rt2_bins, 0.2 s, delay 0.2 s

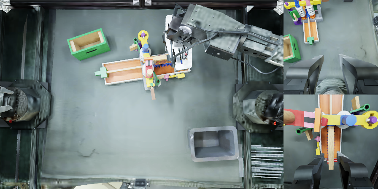R 169 -92 171, 1 1 -100, 99 17 1, 24. L 8 309 319, 0 -69 -73, -100 1 0, 26. Camera -5 -7 717, 7 1 -100, 1 -100 0

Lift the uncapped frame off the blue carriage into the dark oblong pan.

0 128 128 126 128 128 128 161 128 128 128 128 128 128 151
